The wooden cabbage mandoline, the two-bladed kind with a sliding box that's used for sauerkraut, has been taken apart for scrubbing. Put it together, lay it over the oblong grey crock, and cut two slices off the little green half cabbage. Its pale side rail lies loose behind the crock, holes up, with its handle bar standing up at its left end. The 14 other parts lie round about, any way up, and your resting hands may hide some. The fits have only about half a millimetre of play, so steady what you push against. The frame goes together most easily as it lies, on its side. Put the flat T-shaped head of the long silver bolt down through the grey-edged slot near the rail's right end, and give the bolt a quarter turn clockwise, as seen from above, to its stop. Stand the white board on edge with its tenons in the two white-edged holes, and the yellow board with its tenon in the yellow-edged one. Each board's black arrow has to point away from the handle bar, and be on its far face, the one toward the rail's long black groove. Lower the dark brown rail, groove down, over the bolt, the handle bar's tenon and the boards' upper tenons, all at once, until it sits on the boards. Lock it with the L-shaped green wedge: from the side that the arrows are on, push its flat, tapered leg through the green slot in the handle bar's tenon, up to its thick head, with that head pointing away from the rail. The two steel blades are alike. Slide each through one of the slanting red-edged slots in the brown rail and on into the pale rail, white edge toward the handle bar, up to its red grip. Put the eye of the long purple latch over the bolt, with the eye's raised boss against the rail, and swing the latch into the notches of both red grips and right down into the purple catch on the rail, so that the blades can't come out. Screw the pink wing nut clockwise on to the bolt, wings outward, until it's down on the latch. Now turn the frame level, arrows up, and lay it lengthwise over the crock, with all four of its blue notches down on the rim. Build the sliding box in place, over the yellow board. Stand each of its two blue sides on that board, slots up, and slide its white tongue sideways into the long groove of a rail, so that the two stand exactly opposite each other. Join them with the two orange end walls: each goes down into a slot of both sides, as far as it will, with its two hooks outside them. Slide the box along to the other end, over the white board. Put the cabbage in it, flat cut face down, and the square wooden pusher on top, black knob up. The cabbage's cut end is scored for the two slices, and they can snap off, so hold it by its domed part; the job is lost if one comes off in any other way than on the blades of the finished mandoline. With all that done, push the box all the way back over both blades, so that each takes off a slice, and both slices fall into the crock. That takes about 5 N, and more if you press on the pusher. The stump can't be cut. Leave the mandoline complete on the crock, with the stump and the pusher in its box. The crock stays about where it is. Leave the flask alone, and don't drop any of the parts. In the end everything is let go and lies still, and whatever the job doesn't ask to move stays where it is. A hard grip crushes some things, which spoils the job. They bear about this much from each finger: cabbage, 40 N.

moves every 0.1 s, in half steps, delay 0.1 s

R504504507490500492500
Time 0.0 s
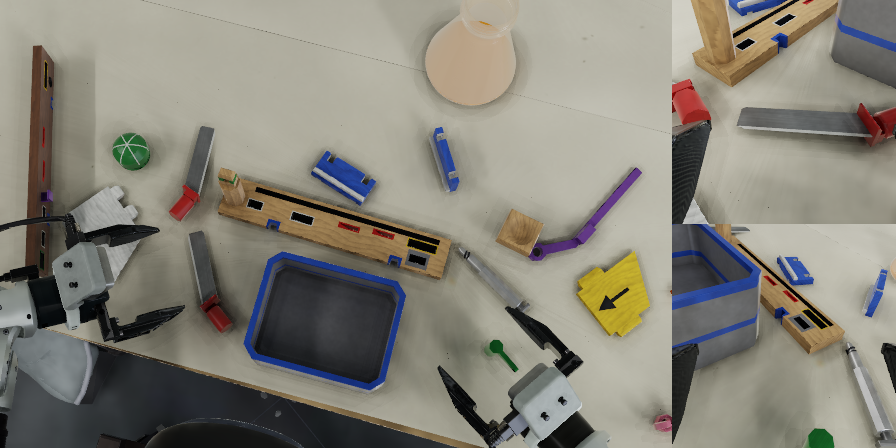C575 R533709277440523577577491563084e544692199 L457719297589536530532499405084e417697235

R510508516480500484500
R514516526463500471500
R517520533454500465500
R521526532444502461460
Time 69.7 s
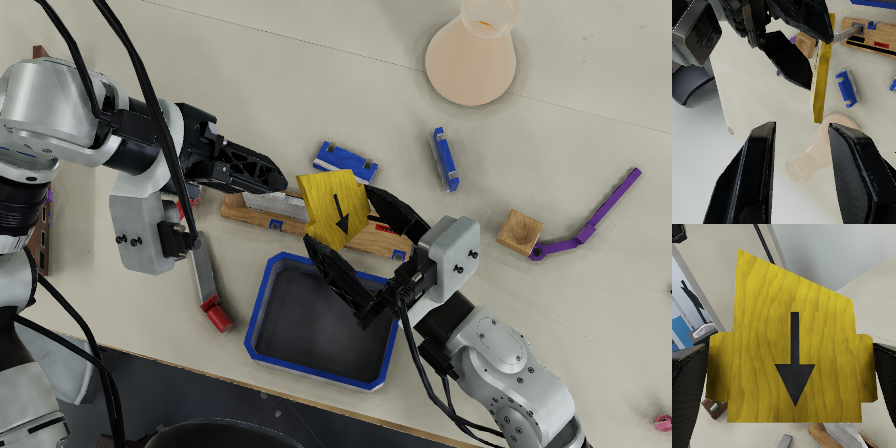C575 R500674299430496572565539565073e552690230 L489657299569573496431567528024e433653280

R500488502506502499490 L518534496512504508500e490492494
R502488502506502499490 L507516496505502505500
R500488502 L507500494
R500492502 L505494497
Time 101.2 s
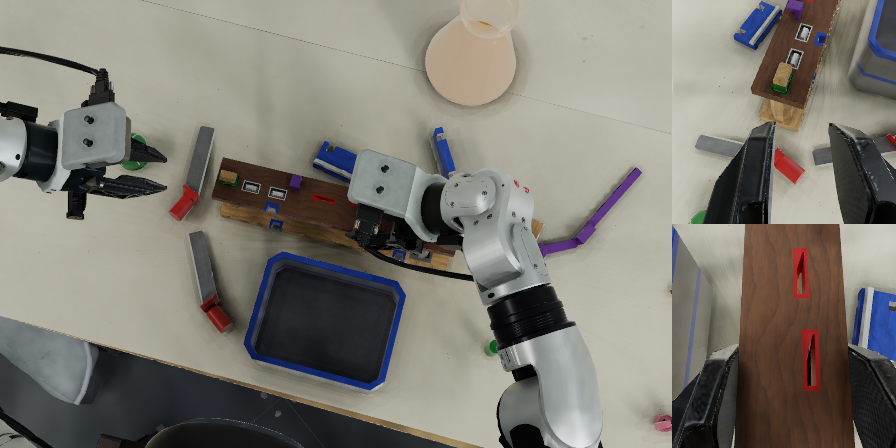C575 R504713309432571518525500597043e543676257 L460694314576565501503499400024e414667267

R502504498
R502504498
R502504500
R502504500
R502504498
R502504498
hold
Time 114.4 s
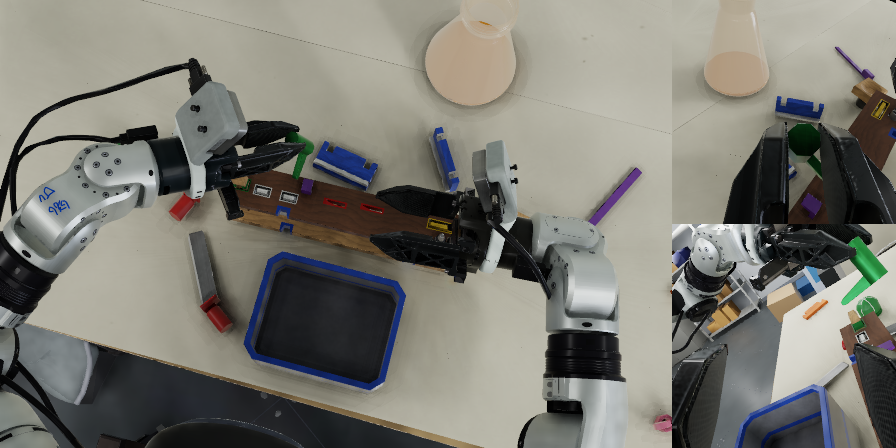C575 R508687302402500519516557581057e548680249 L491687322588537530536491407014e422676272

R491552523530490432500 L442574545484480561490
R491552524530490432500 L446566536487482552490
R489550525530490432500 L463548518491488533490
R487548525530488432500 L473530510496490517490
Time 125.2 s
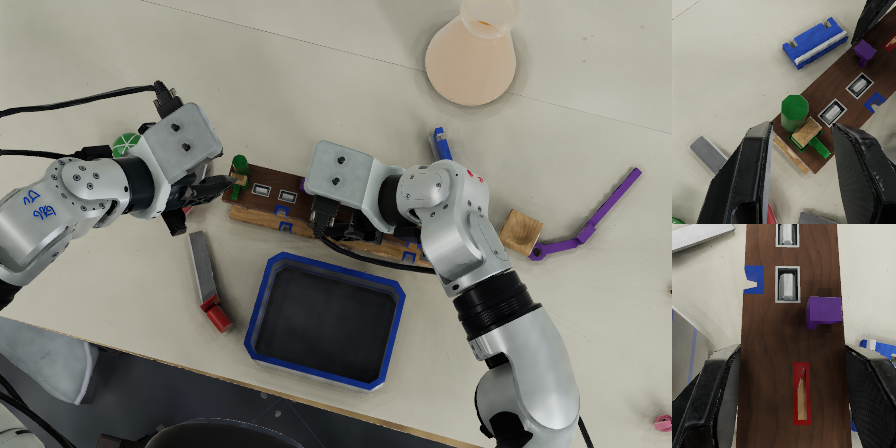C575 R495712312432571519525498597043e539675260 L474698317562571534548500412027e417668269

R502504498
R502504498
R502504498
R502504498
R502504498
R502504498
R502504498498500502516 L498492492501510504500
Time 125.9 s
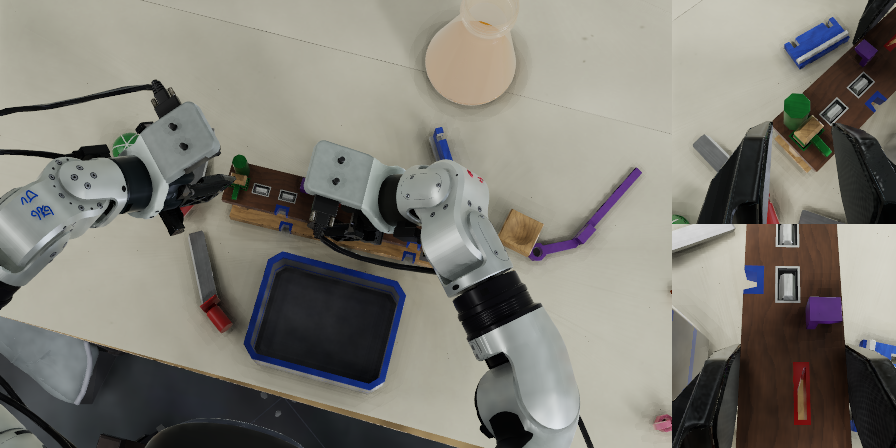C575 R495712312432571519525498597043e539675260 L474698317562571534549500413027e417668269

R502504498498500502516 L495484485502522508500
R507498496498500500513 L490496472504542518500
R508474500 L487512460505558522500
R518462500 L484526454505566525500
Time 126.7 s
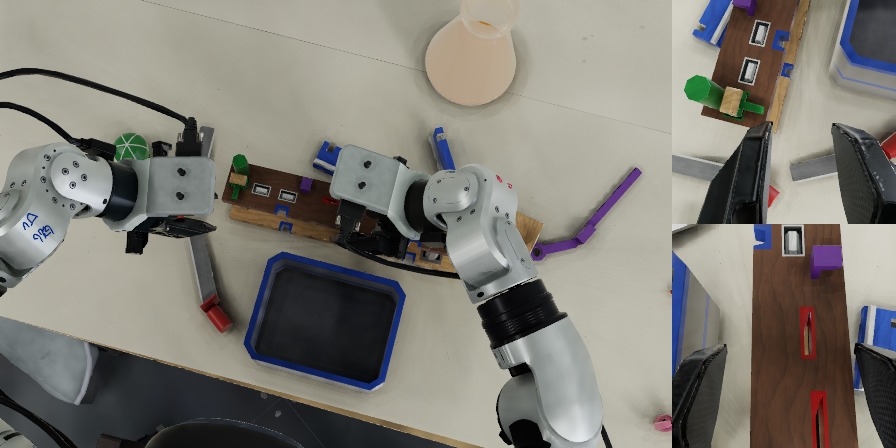C575 R502709309433572518527501596058e543674258 L471699305558582501491507401027e415662268

R500470502 L482542453504568526500
R495478505 L486546452504570526500
R497482507 L483550450505570525500
R497482507 L486554452505566523500
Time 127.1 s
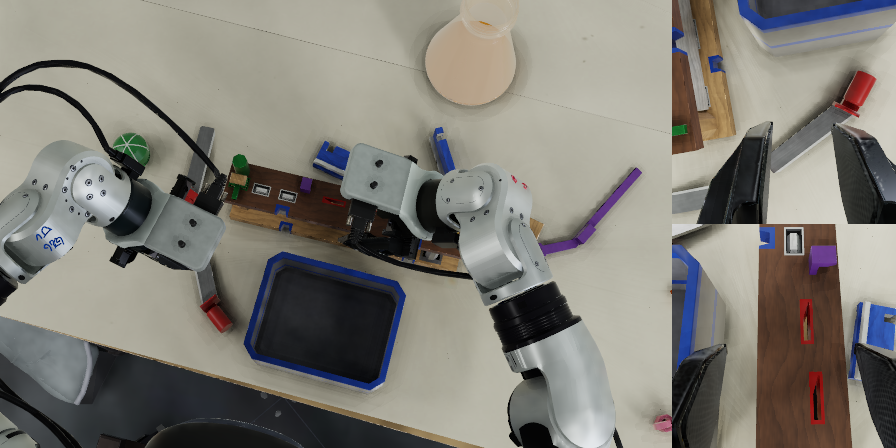C575 R503707308433572517526501597058e545673257 L468706296542589482451506413027e416664269

R497482507 L486554452505562523500
R497486505 L493554460502548518500
R499490504 L495552468501534512500
R500494502 L500534480499518506500
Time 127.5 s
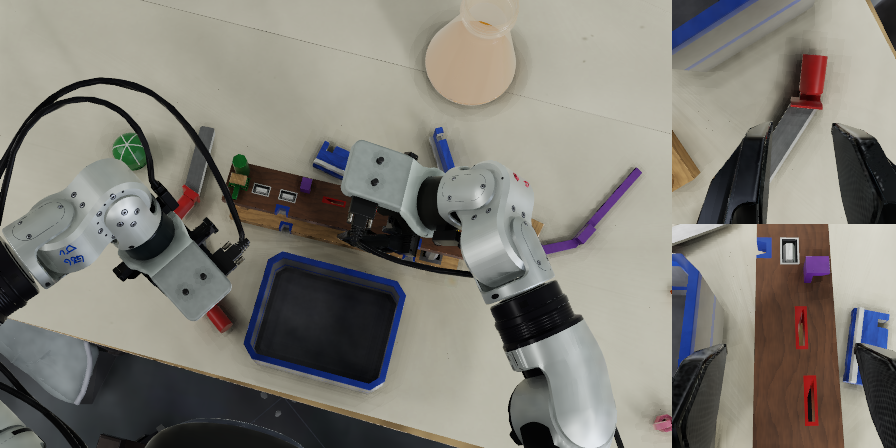C575 R503705309432571518526500597058e545672257 L466714290524594474425501434027e418666271

L497518488499508504500
L501508494
L501506496
L503506495
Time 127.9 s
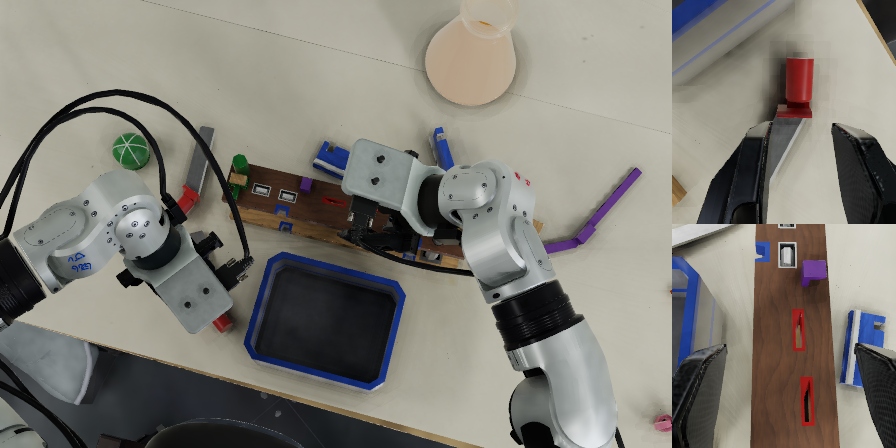C575 R503705309432571519526500597058e545672257 L466717288520594473422499438027e418668271

L501506496
L501504496
hold
hold
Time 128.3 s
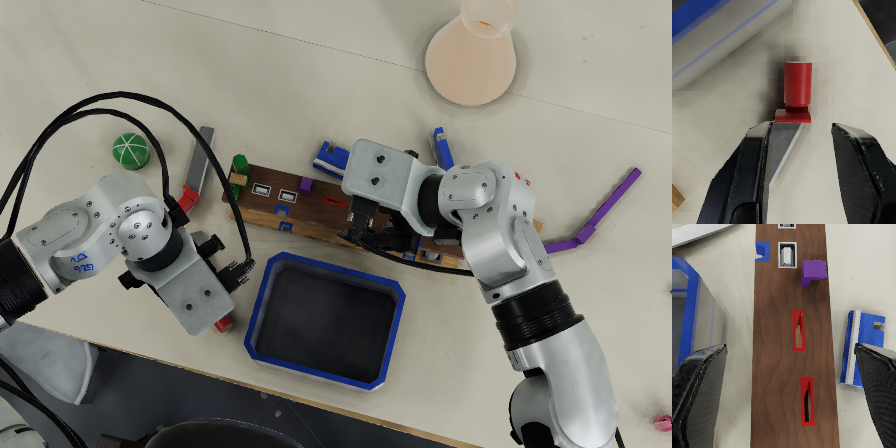C575 R503705309432571519526500597058e545672257 L466717288520594473421499439027e419668271

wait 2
L503514497
L505526495
L507532494
L505528497
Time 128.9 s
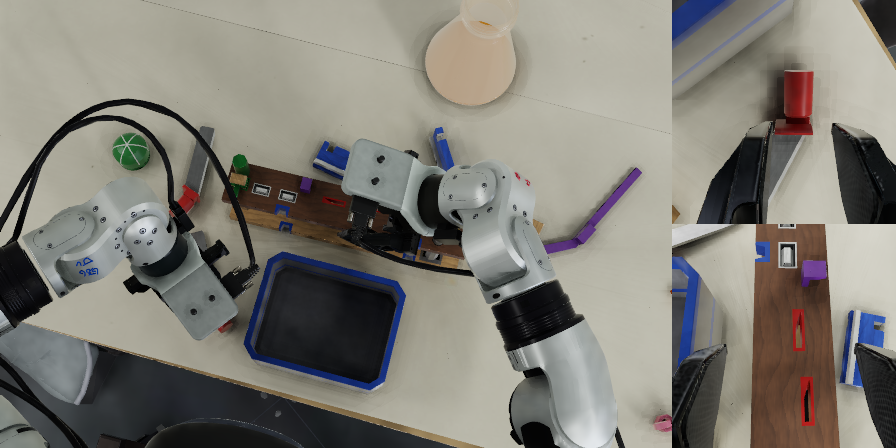C575 R503705309432571519526500597058e545672257 L467720287520594472421499439027e419669271

L503522497502496502500
L502520498
L501516496
L501516496
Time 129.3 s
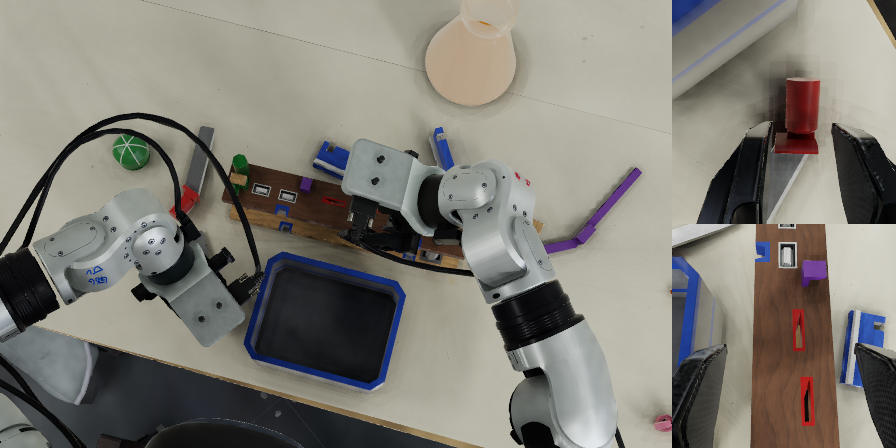C575 R503705309432571519526500597058e545672257 L468724286520594473422499438027e419671271

L503514495
L503514495
L502510498
L502508498
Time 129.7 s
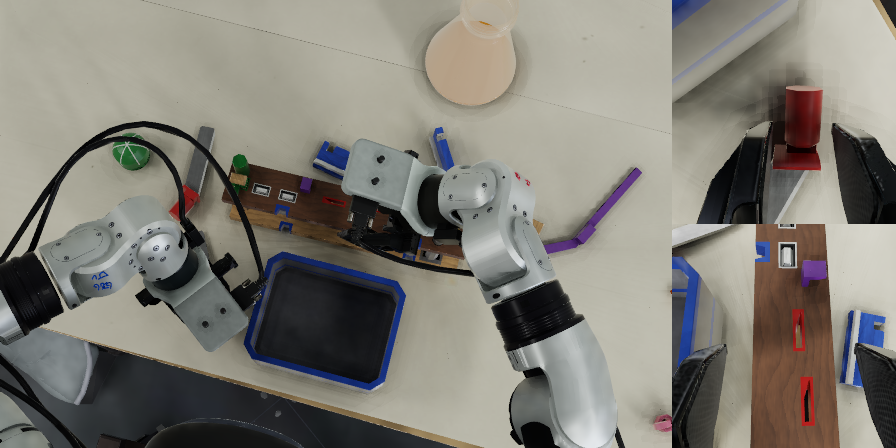C575 R503705309432571519526500597058e545672257 L468726285520594473422499438027e420672271

L500504500500500500473
L500502500498500500473
L498502500498500500485
L498502500500500500485
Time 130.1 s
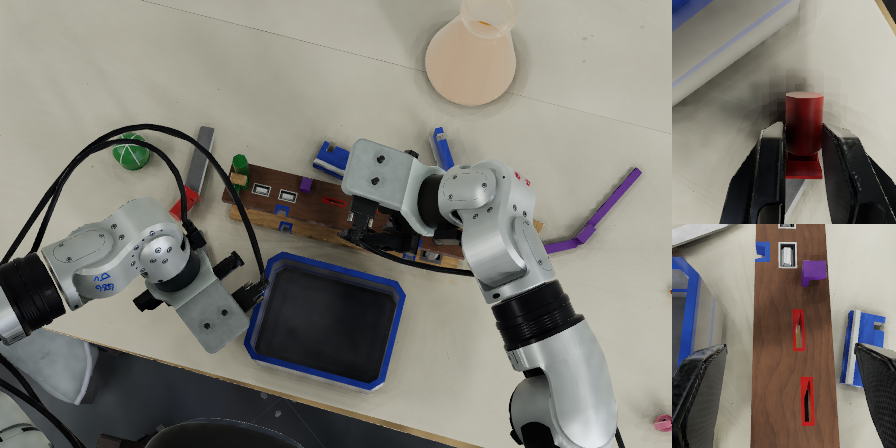C575 R503705309432571519526500597058e545672257 L468727285520594473421499438015e420673271

L498500500500500500485
hold
R498472492506502499500 L498488498
R499444486512502497500 L498476498
R497412466527484490500 L500458498
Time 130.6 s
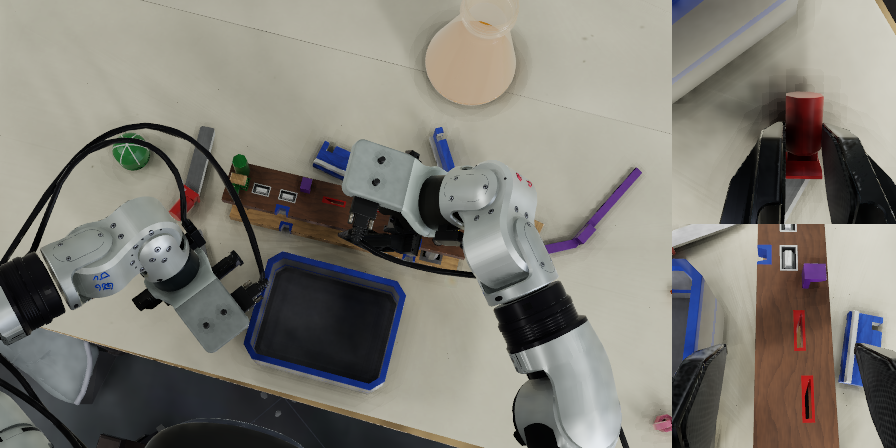C575 R503702309432571520526498596058e546671256 L468726285520594473422499438015e420672271

R495394450537464484500 L506444501
R492398444544448478473 L508426500501502494490
R488410445544440476473 L510412500502504489490
R491424451544438476485 L519396502504508483490
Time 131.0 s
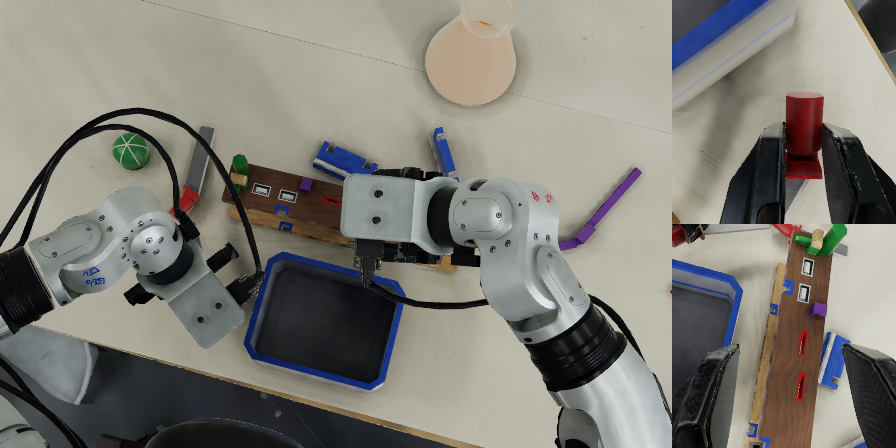C575 R503685301435572522504475597040e552663252 L468717285521594473422499438015e419668271

R499430455544440476500 L528388504507510476490
R501438459544440478500 L539380510512514463490
R502440463544440478500 L548376512516518450490
R503444465543440481500e504464489 L559384516520520440490
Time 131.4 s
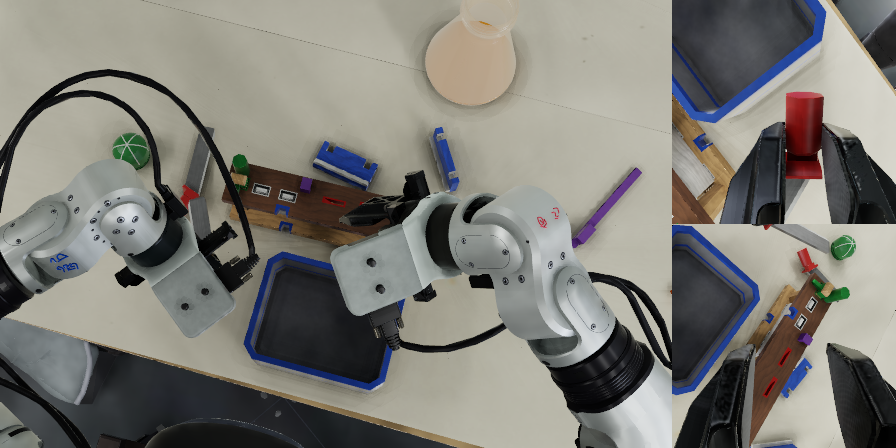C575 R503672292437576517465453581032e554657250 L473699287534591476419515443015e418663271

R503446465543440481500e502462489 L563392519521520436490e505486503
R502456463539438483500 L567406518523522436490e510496510
R499464466539438483500 L569418516523522436490
R502466471542440485500 L571434507519522439490
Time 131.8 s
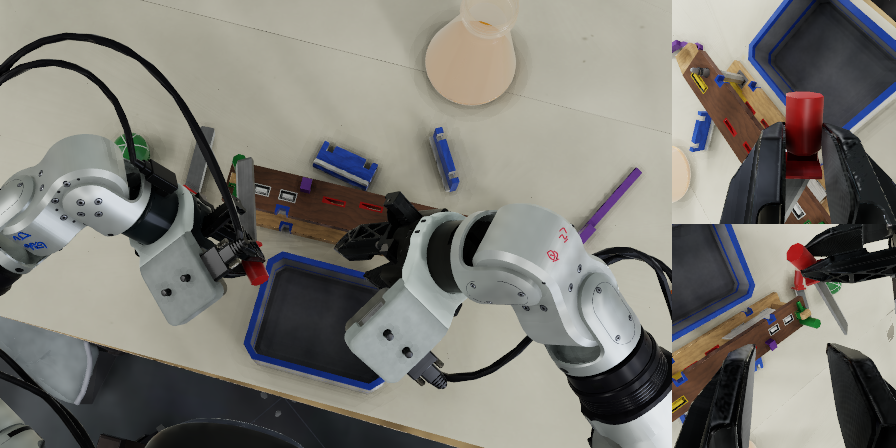C575 R503662286441579515433442546032e555651249 L484682290562576480425550457015e419661272

R500470473542440487500 L573438505520520440490
R504496489540448487500 L561452499517514455490
R502514502541456489500 L552464495514508470490
R503534522528482496500e507506492 L529476494509504484490
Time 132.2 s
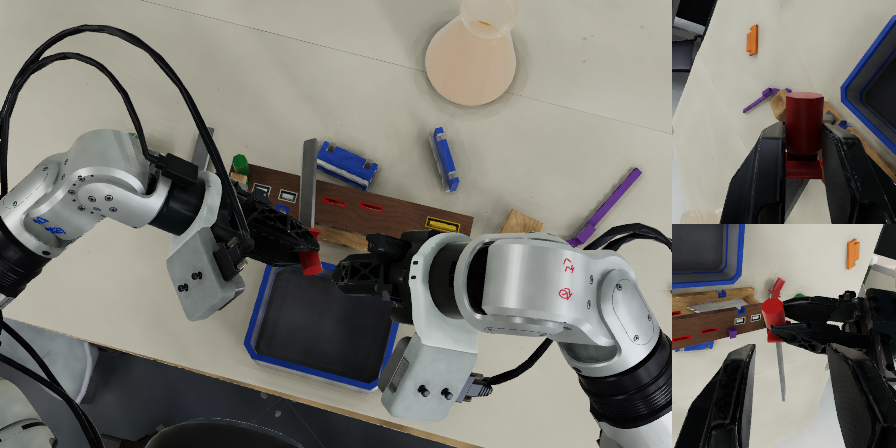C575 R503658282443580517419442503032e554647248 L496674290580556479440574470015e423666275

R501546534515502503500e508508490 L514484497505502493490
R504538526504510501500 L503488497
R501522514 L503488497
R502508508 L502490498
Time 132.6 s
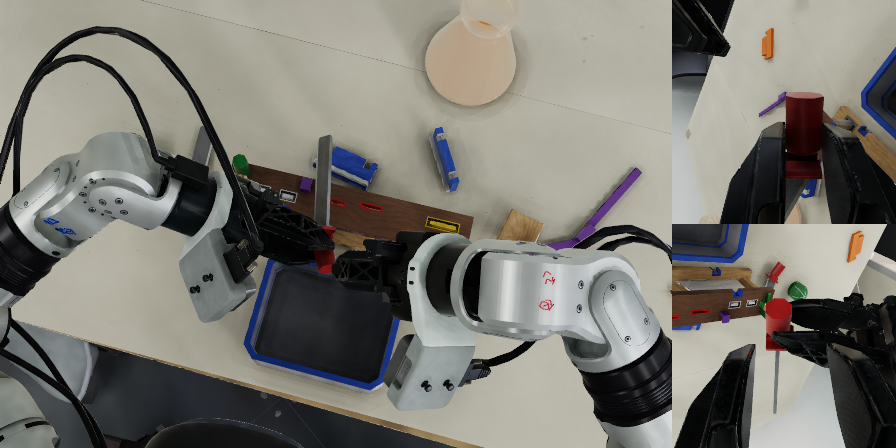C575 R503663285442578523419442494032e555648247 L498673290582553479443577471015e424666276

R502504508 L502490498
R503504505 L502490498
R503504505 L502492498
R501504506 L502496498
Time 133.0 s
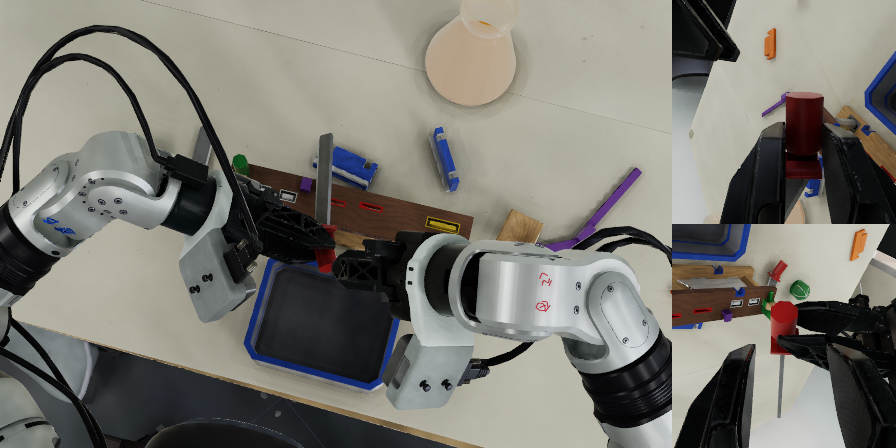C575 R503664285443578524419442494032e555648247 L498672290582553480443577472015e424666276

R501504504
hold
hold
hold
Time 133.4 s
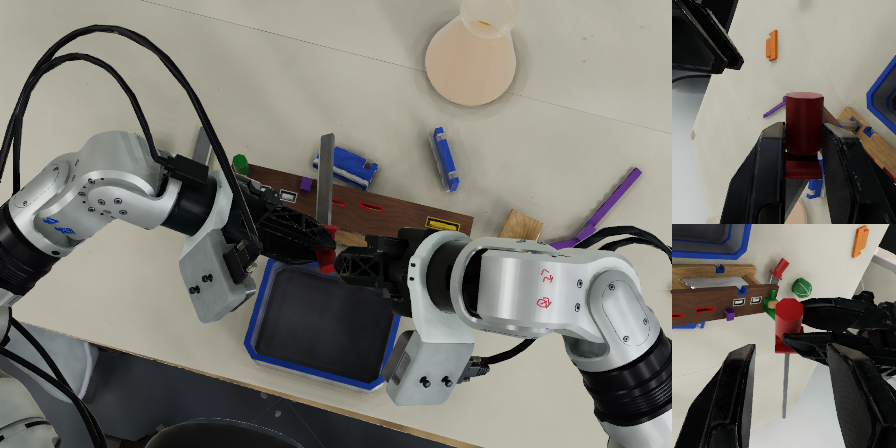C575 R503664286443578524419442496032e555648247 L499672290582553479443578472015e424666276

hold
R491512504498500500500
R482522510496500501500
R486520509
R487518507
R489516506
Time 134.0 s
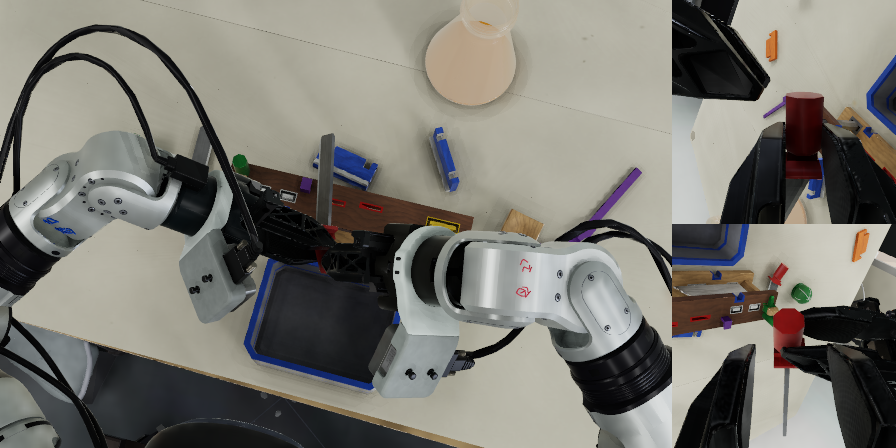C575 R501667287442578522419441497032e554650249 L499672290582553479443578472015e424666276

R487518505
R489514504
R491512504e498494500
R491512504e498494500
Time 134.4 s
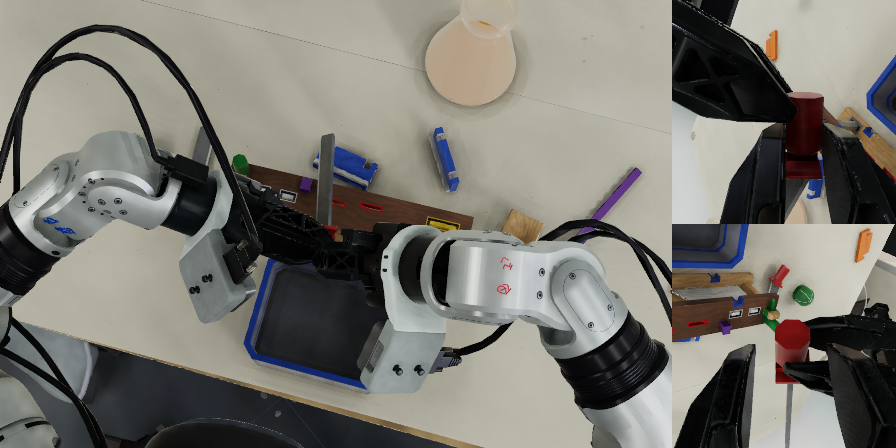C575 R499670288442578522419441497032e554651250 L499672290582553479443578472015e424666276

R493512504
R495510503
R497504503502500500468
R498502502500500500469
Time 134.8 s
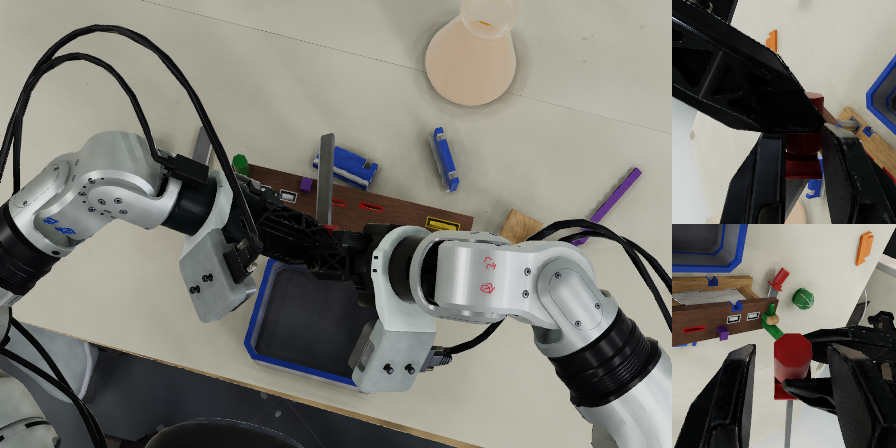C575 R497672288442578522419441496025e554650250 L499672290582553480443577472015e424666276

R500500502500500500483
R498498502500500500486
R500498500500500500486
R500498500500500500486
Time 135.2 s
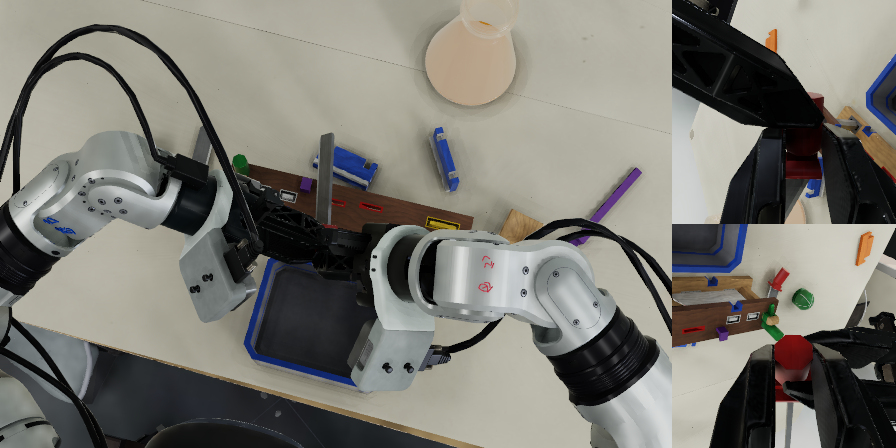C575 R497672289442578522419441496015e554651250 L499672290582553480443577472015e424666276

R500500500
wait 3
L500500498500500498514
L500500498500500498514
L490494502500500500511
L480490504
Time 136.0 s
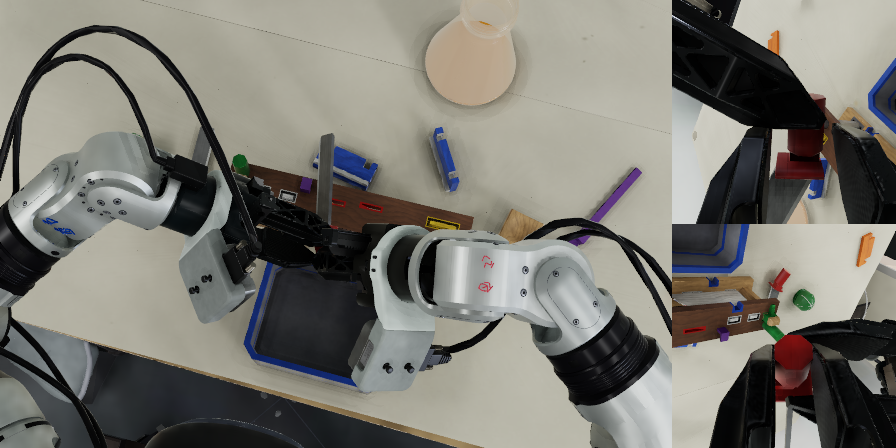C575 R497672288442579522419442496015e554651250 L499671290583552480444578472027e424666276

R498500509491510506490 L467482509
R495502515480520511490 L458476513
R493506524463534520490 L464484522487488505500
R490510531453544527490 L473492528475480509500
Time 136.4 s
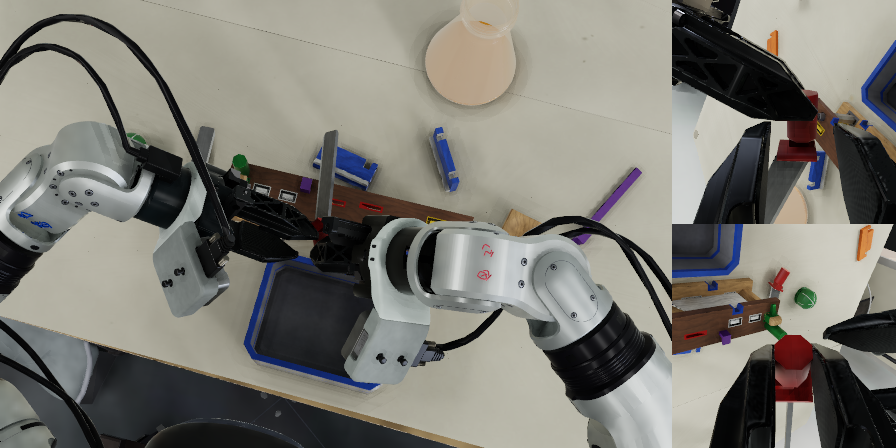C575 R497673290441578521421439507015e553651251 L494668290582552479443578473028e422664275

R487510534447546530490 L475514544457464518500
R489510533447548530490 L471530553443454522500
R489508535448548532490 L466544559436450526500
R489508533448548532490 L464548559435448528500
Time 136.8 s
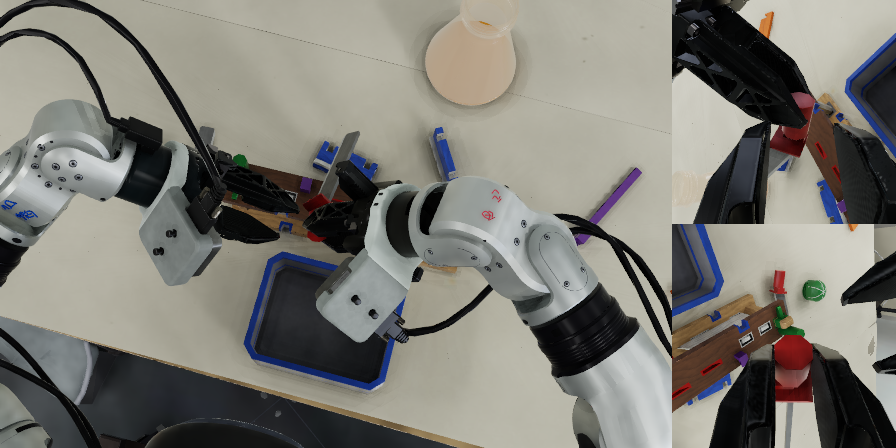C575 R495675296434573515440435547015e551653254 L490670296581555481445564446028e421663274

R487508536448546532490 L464554559433448529500
R487506536448546532490 L463556557433448529500
R487506536448548532490 L465558555436450526500
R489506535448548532490 L466558550440454525500
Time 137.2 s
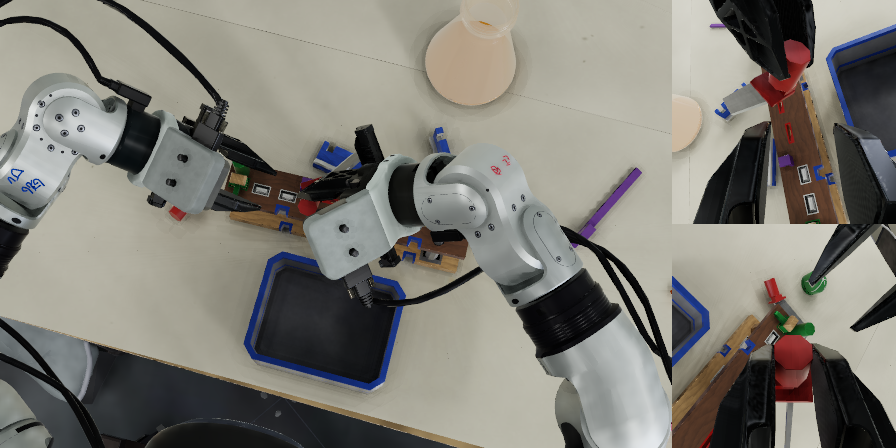C575 R493678303425565514470448580015e549656257 L485677306578561482457530415028e422662275

R489506535448548532490 L470554541453462520500
R489506535448548532490 L474550532465470518500
R489506533451544529490 L480534519480482512500
R488504531455542528490 L486520509490490508500
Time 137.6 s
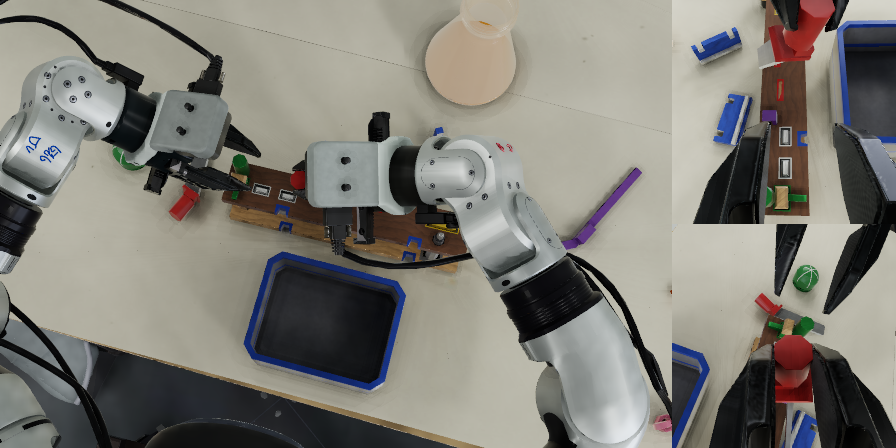C575 R491680309419556517504476597015e546658259 L481685312575563481473503404028e426662277

R491502526464534522490 L491508504495494505500
R496500519473526518490 L493508504497496503500
R496496509488512511490e495512503 L493506504497496503500
R497492503497504507490e496510501 L493506504
